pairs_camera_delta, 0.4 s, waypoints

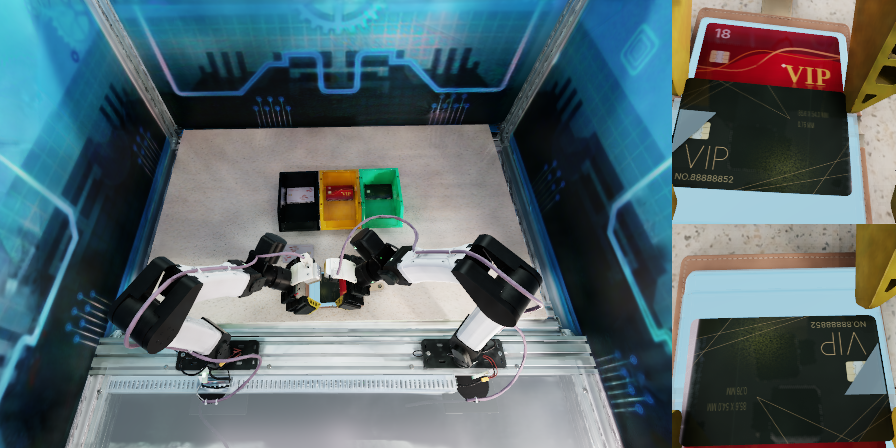R 8 168 968, -65 40 65, -3 -86 51, 84. L -54 174 956, 79 32 52, 7 79 -60, 88. Camera 942, -1 -50 -86

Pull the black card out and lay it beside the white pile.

R: position x=+0 y=+0 z=+0 rotation rx=+0.3 ry=+0.2 rz=+0.0 grip=-5 | L: position x=-2 y=-6 z=+1 rotation rx=+8.5 ry=+6.8 rz=-2.5 grip=+1
